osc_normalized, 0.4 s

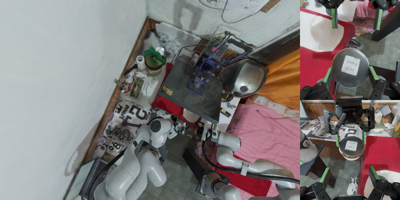R 337 147 201, -17 87 -47, 98 20 0, 91. L 327 241 190, 14 -50 -86, -96 -27 0, 84. Camera 377 489 1319, 3 2 -100, 41 -91 0

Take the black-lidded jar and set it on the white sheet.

[-0.012, 0.044, 0.007, 0.000, 0.007, 0.011, -1.00, 0.001, -0.082, 0.005, -0.027, -0.004, -0.051, 0.04]
